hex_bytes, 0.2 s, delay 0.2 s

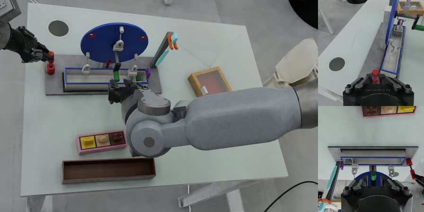R 124 729 425, -12 69 71, -98 0 -17, 31. L -55 786 505, 57 76 31, 47 0 -88, 16. Camera 880, 28 86 44, 95 -31 0

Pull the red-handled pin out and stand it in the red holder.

800800800800800800B4A7D680683C800800800FFF
